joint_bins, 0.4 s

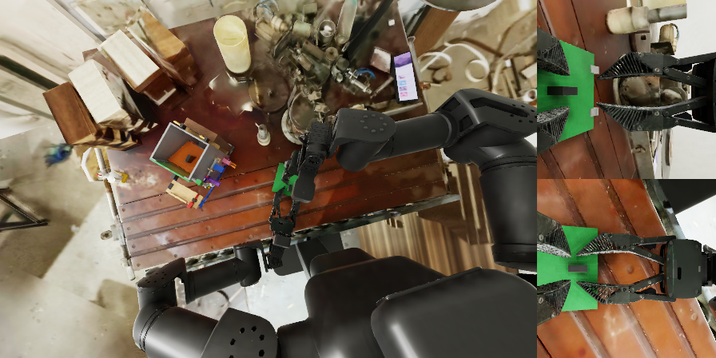R joints -70 -26 86 -115 -3 26 80, 256 61 68, -36 20 -91, 49 87 0, 28. L joints -28 65 -113 -127 20 -22 62, 233 74 25, 84 -47 -29, -49 -87 0, 37. Camera 288 136 700, 1 1 -100, -25 -97 -1

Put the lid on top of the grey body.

128 128 128 128 128 128 128 80 128 128 128 128 128 128 129 85
